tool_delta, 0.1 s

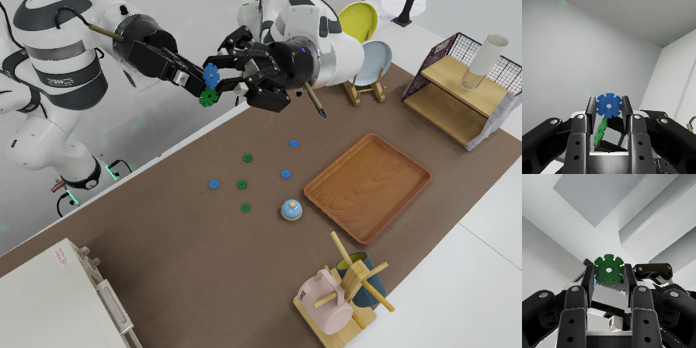R -78 322 353, 70 -6 -72, 53 71 46, 32. L -56 294 351, -67 -41 -62, -49 -38 78, 32. Camera 957, 0 83 55, 100 1 0

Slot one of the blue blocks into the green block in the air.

R499499500500500500469 L509501502500500500468
